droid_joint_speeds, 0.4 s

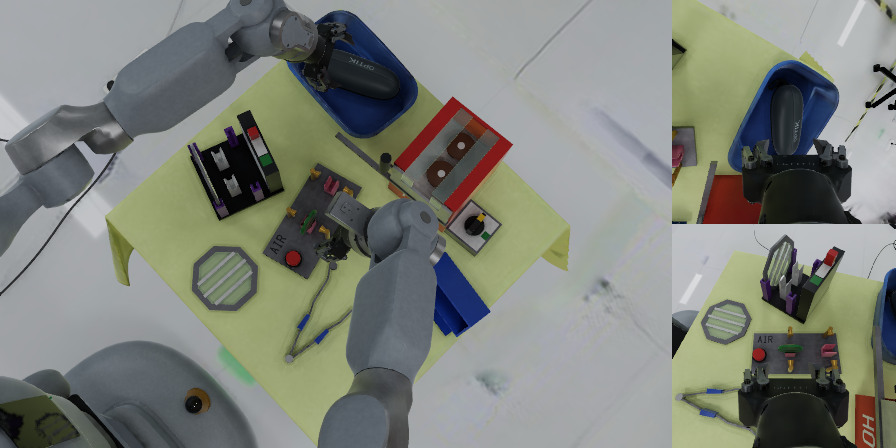R joints 29 77 -102 60 59 -2 -54, 552 -5 94, -11 42 -90, 96 27 1, 63. L joints 7 -74 1 -40 -145 -29 -63, 787 189 108, 43 -17 -89, 84 44 32, 74. Camera 361 -228 1448, 15 16 -98, 72 -69 0

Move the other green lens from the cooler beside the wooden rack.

[-0.10, 0.02, 0.12, -0.12, -0.05, 0.03, -0.09, 0.37, 0.00, 0.00, 0.00, 0.00, 0.00, 0.00, 0.00, 0.27]
